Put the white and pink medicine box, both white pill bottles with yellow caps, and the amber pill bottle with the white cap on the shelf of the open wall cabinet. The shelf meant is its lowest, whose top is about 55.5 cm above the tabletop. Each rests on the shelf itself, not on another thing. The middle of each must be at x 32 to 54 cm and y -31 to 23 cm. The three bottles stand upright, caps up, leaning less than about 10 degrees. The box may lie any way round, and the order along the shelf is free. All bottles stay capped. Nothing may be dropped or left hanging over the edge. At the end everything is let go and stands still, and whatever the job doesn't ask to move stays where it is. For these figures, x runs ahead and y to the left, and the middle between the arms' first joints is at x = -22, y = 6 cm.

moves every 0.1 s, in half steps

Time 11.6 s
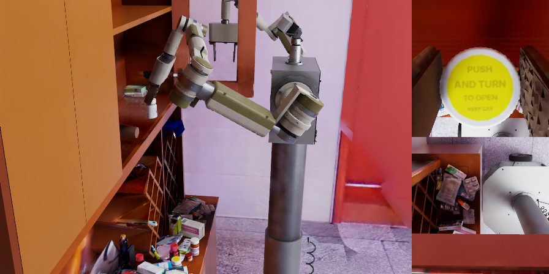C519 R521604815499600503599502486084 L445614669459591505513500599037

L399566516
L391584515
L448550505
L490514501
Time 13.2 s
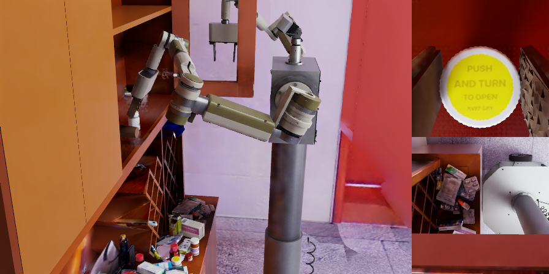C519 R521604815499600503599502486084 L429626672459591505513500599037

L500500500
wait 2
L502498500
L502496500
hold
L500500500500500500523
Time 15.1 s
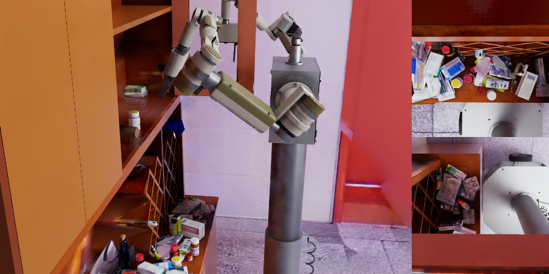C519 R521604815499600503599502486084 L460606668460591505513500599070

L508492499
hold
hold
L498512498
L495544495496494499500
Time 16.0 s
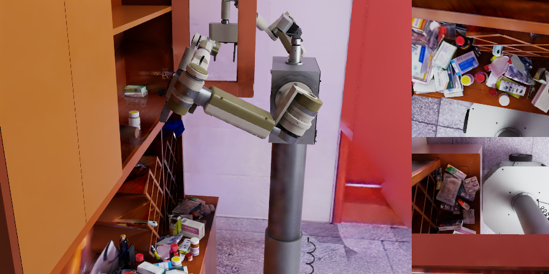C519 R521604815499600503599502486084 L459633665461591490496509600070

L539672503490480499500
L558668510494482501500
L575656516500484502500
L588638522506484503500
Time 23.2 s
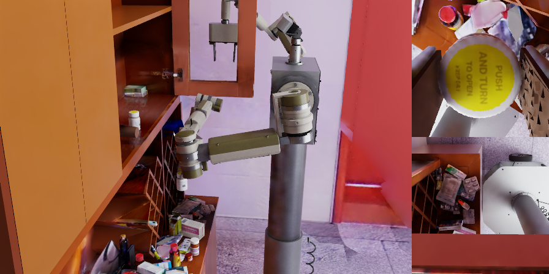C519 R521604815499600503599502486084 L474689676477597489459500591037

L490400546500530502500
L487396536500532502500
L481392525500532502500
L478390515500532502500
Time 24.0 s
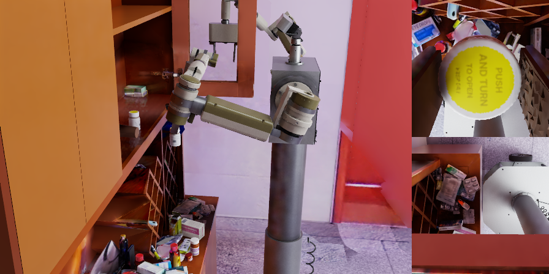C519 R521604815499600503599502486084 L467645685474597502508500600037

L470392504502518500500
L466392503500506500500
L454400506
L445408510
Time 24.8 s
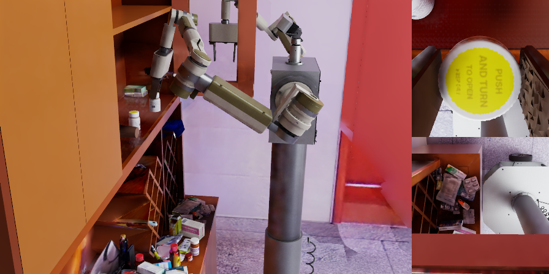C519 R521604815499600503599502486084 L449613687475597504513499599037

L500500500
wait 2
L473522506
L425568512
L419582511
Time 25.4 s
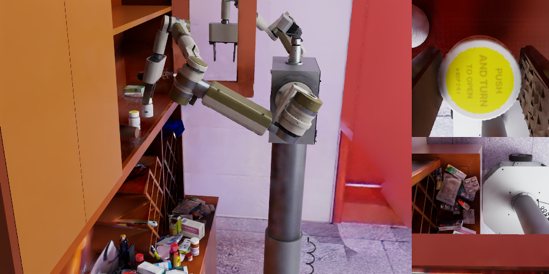C519 R521604815499600503599502486084 L439621688474597504513500599037

L462548505
L494512501
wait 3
L500502500
L498504500
L500504500
L500504500
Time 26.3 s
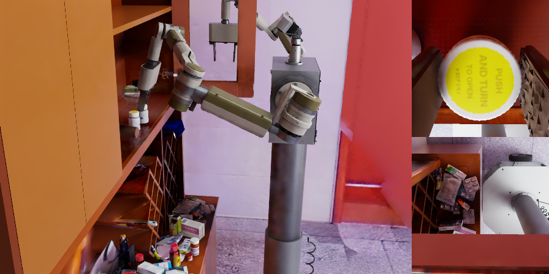C519 R521604815499600503599502486084 L436626689475597504513500599037

L500504500
L500506500
L500506500
L500506500
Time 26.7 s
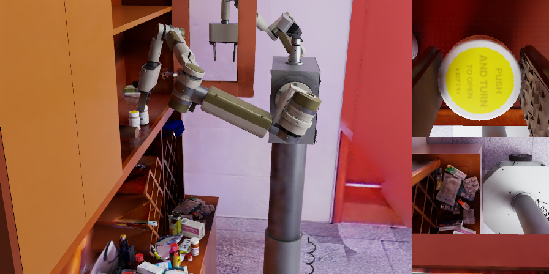C519 R521604815499600503599502486084 L437627689475597504514500599037

L500504500
L500504500
L500506500
L500506500
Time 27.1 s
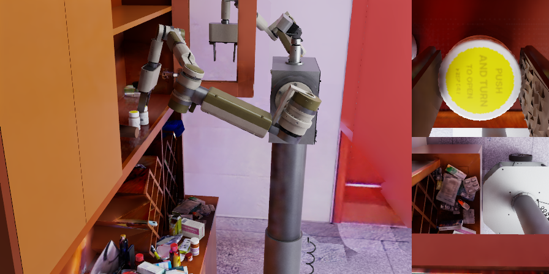C519 R521604815499600503599502486084 L436627689474597504514500599037

L500500500
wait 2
L500498500
L500496500
hold
L500498500500500500523
L500500498500500500523
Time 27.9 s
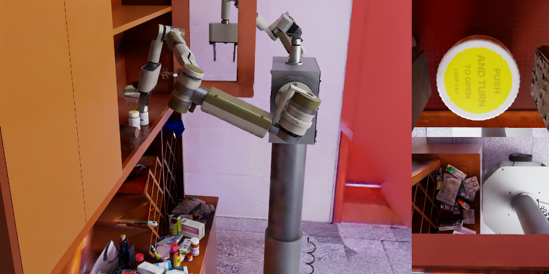C519 R521604815499600503599502486084 L437627689474597504513500599055

L512488498500500500508
L524478497
L550458493
L573444490
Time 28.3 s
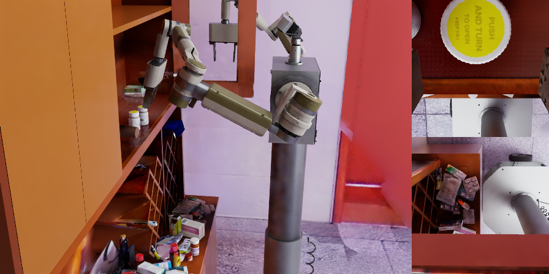C519 R521604815499600503599502486084 L445621688475597504513500599059

L583440486500500502511
L585442486500500502511
L571452488
L557460490
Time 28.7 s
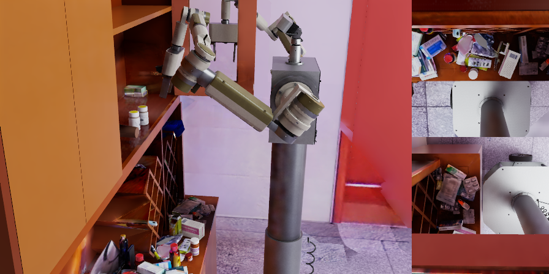C519 R521604815499600503599502486084 L459611686474597504513500599070

L532478496
L508492499
hold
hold
L497512496
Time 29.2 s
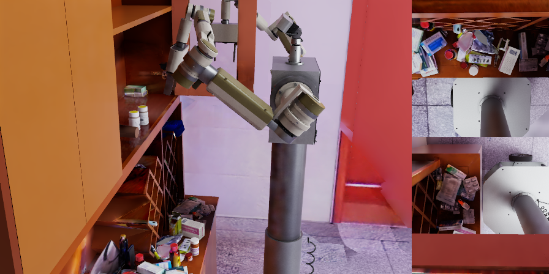C519 R521604815499600503599502486084 L463608686474596504514500599070

L490542489494496503500
L483580480491494505500
L485614478489496506500
L495638477491498507500
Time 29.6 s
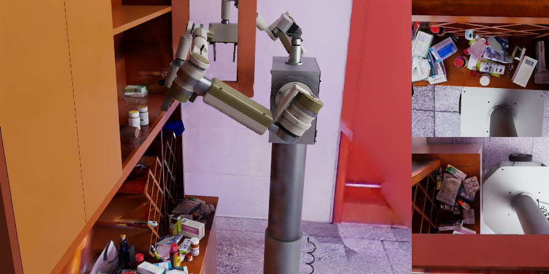C519 R521604815499600503599502486084 L460627681469595497509506599070

L505648477493498509500
L520648481495500509500
L535640491501504508500
L550624497507504507500
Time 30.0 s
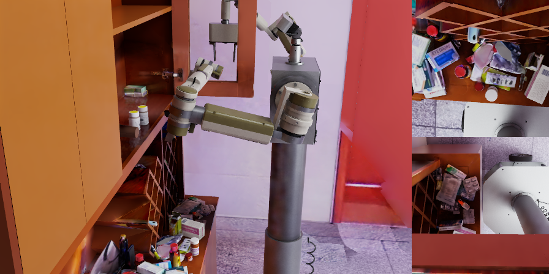C519 R521604815499600503599502486084 L465656679462592496509508599070

L557602502511504507500
L557580506513504504500
L549556505510504501500
L531532504506502499500
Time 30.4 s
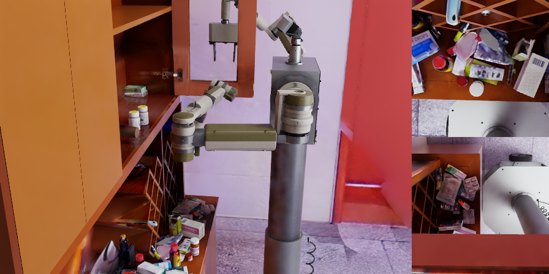C519 R521604815499600503599502486084 L474671680460591504511501599070

L512512502
hold
hold
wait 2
L498506502
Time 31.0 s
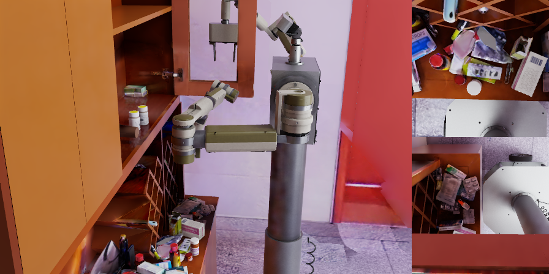C519 R521604815499600503599502486084 L476672680460591505511500599070

L491522507504498499500
L482546515508494499500
L476572519508490497500
L476598519507488495500
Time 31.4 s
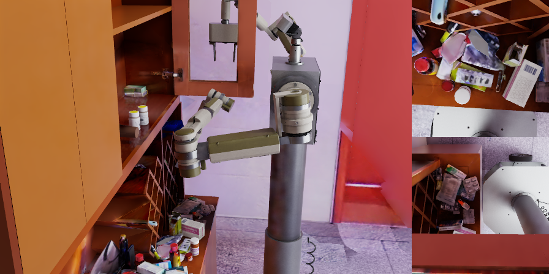C519 R521604815499600503599502486084 L471683683460591507506495600070

L480618513508486497500
L488638504506484497500
L501652496502484498500
L516660486498486498500
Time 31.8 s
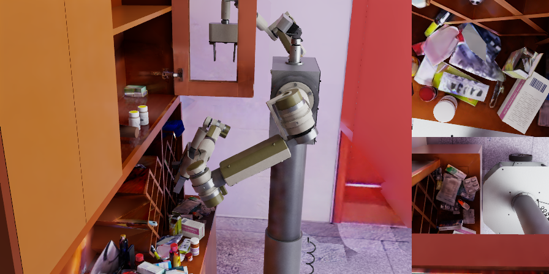C519 R521604815499600503599502486084 L468712683459591506494491599070

L533662475495488497500
L548656469494490497500
L560644463492492499500
L568624464492496499500
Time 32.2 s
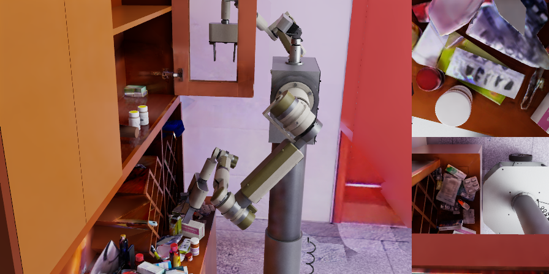C519 R521604815499600503599502486084 L478743677459591499488496599070

L564600469492498499500
L551574475492500499500
L532542485
L515516494
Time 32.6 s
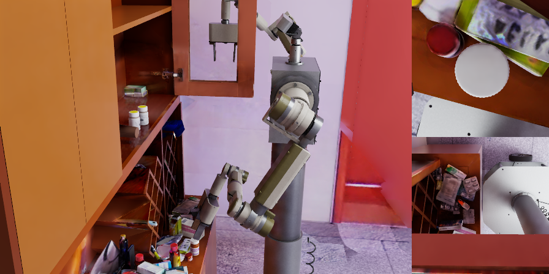C519 R521604815499600503599502486084 L487756673460591495487500599070

L504504499
hold
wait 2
L498510500500500500495
L496522501500500500495
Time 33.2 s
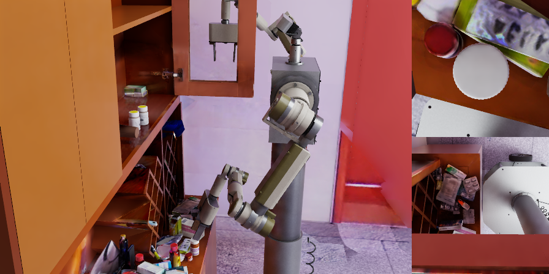C519 R521604815499600503599502486084 L486757673460591495487500599067

L498526498500500500492
L498526498500500500492
L500526500500500500492
L500526500500500500492
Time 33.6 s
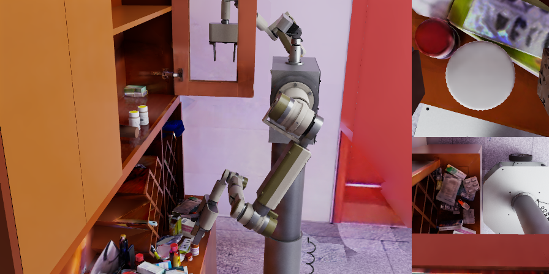C519 R521604815499600503599502486084 L486763673459591495487500599057

L500526500500500500492
L500526500500500500492
L502524500500500500492
L502524498500500500492
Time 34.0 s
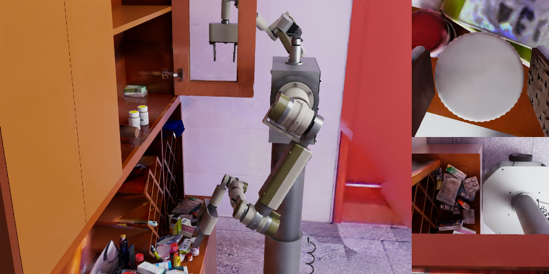C519 R521604815499600503599502486084 L486768673459591495488500599046

L500516500500500500493
L500510500
L500510500
L500506500498500500495
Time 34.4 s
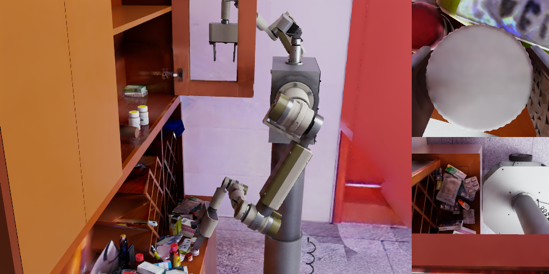C519 R521604815499600503599502486084 L486770673459591495488500599041

L500502500500500500495
L500500502500500500492
L500500500500500500492
L500500500500500500492
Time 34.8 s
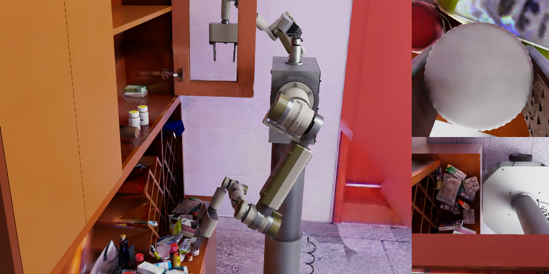C519 R521604815499600503599502486084 L486771673459591495488500599036

L500500500500500500495
L500500502500500500495
L500488500500500500506
L500476500
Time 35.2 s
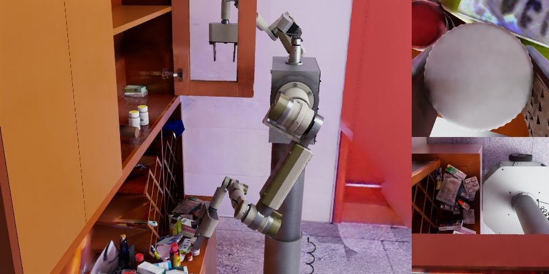C519 R521604815499600503599502486084 L487769673460591495487500599036

L500460500
L498448500
L498466502
L498490500
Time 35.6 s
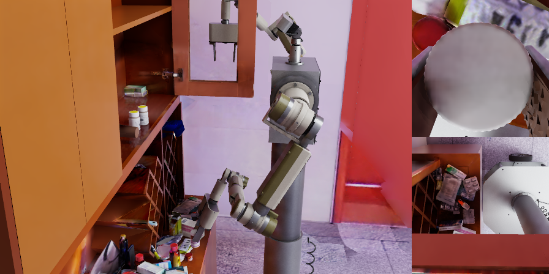C519 R521604815499600503599502486084 L486761674459591495488500599036

hold
hold
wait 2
L500474502
L498448502
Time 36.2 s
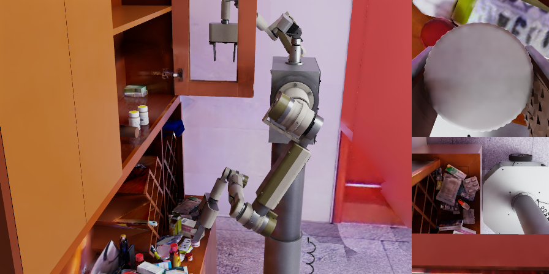C519 R521604815499600503599502486084 L486758673460591494487500599036

L493418511500502500500
L490398516500504500500
L485390526502508502500
L482392531502508502500
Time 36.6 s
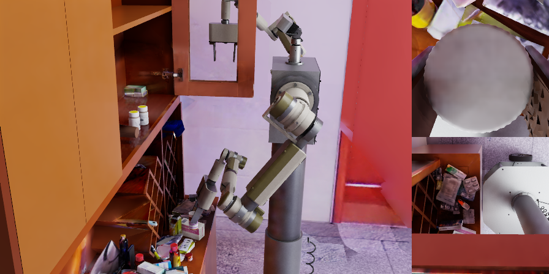C519 R521604815499600503599502486084 L484738676460591496490500600036

L477394540500508500500
L474398548500508500500
L470402557500506502500
L468404559500506502500
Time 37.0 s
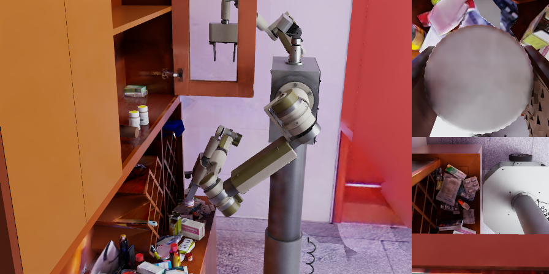C519 R521604815499600503599502486084 L479717686460592498496501600036

L468404559502508502500
L468402557502506502500
L470398549500506502500
L474394542500508502500
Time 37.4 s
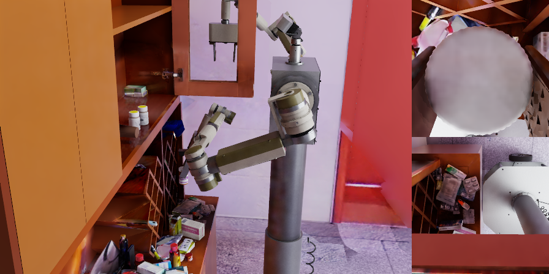C519 R521604815499600503599502486084 L474697697460592500500500600036

L476392534500508502500
L478388527500508502500
L480388519500508502500
L481386511500506502500
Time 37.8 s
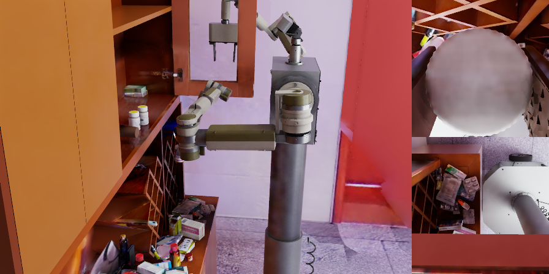C519 R521604815499600503599502486084 L470674702460592503506500600036

L485384506500506502500
L486384502500508502500
L484384502500508502500
L482384500500506502500
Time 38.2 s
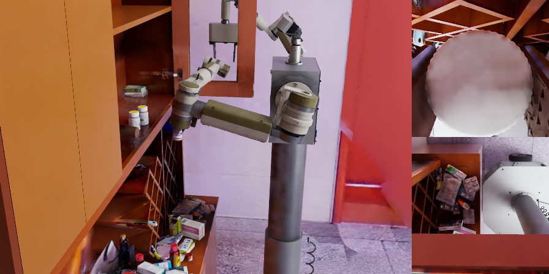C519 R521604815499600503599502486084 L468651703460592505512500599036

L478386503
L474388504
L458396506
L443402508
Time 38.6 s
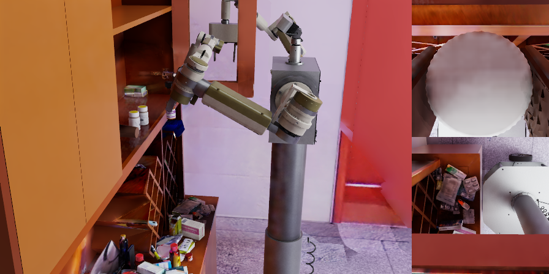C519 R521604815499600503599502486084 L460628704460591506513499599036

L439422509
L443438508
L468468504
L492492503
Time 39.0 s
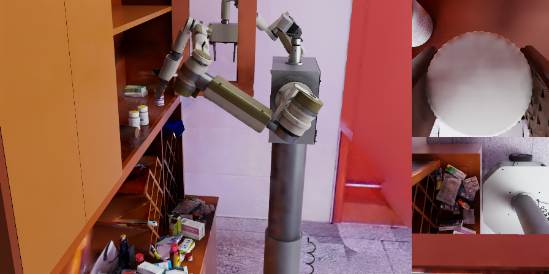C519 R521604815499600503599502486084 L451618705459591506512499599036

hold
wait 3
L463522507
L400570518
L391590513
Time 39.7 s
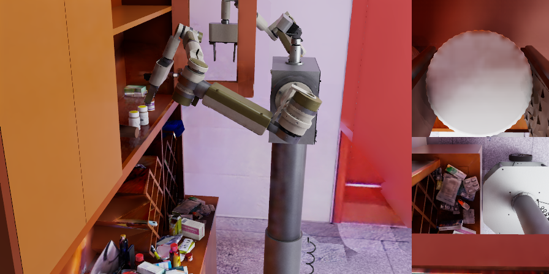C519 R521604815499600503599502486084 L438626707459591506513499599036

L448554505
L490514501
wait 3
L500502500
L500504500
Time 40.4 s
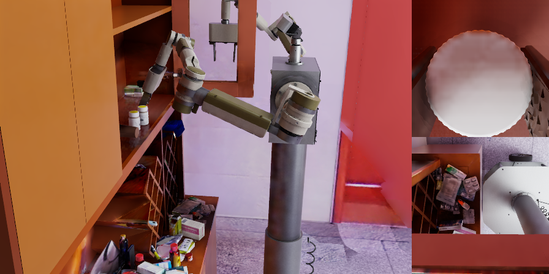C519 R521604815499600503599502486084 L434631707460591506512499599036

L500504498
L500504500
L500506500
L500506500
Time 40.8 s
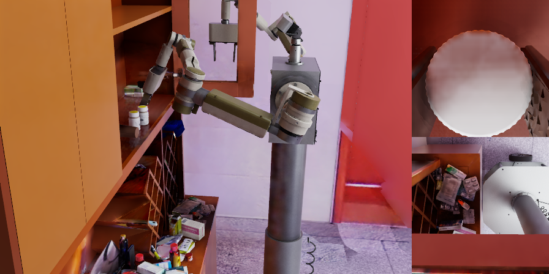C519 R521604815499600503599502486084 L434632707459591506513500599036

L500506500
L500506500
L500500500
L500500500
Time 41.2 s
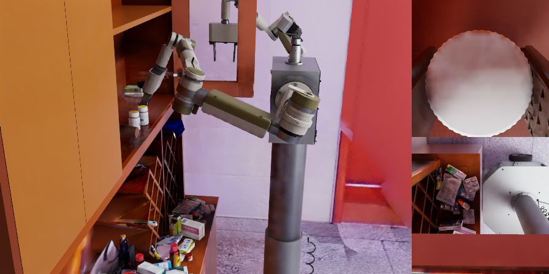C519 R521604815499600503599502486084 L434632707459591506513499599036

L502500500
L500498500
hold
L502500500500500500522
L502500500500502500522
L512490498500502500508
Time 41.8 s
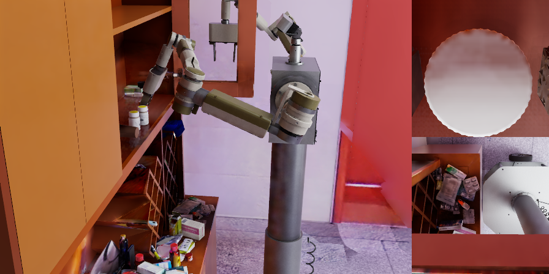C519 R521604815499600503599502486084 L435632707459591506513499599058

L522478497
L544462494
L561452491
L567450489500500500512
